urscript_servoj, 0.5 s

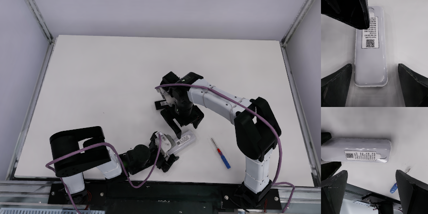R joints 43 111 87 -66 -2 7, 231 -78 71, -3 3 -100, 59 -81 -4, 75. L joints -69 102 17 67 -12 -4, 169 -25 18, 54 -78 -31, -83 -56 -1, 71. Camera -163 6 945, 49 1 -87, 2 -100 0
servoj([0.7467, 1.9332, 1.5150, -1.1552, -0.0426, 0.1170]) # right
rq_move(47) # right
servoj([-1.1978, 1.7850, 0.2893, 1.1728, -0.2024, -0.0694]) # left
rq_move(58) # left

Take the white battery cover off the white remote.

servoj([0.7775, 1.9390, 1.4417, -1.0743, -0.0477, 0.1612]) # right
rq_move(46) # right
servoj([-1.1924, 1.7903, 0.2890, 1.1726, -0.2075, -0.0695]) # left
rq_move(59) # left
